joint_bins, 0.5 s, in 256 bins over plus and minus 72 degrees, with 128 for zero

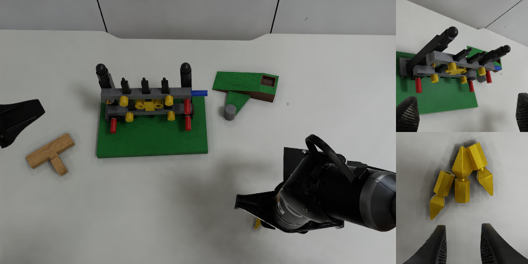R joints 44 90 -35 -9 38 61, 176 -153 67, 7 -2 -100, -19 -98 0, 24. L joints 29 62 -25 -80 58 66, 274 237 250, 71 -55 -44, -16 -73 66, 69. Camera 11 -14 700, 47 0 -89, 1 -100 0

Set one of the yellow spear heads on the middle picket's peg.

129 137 134 124 114 134 59 128 128 128 128 128 128 179
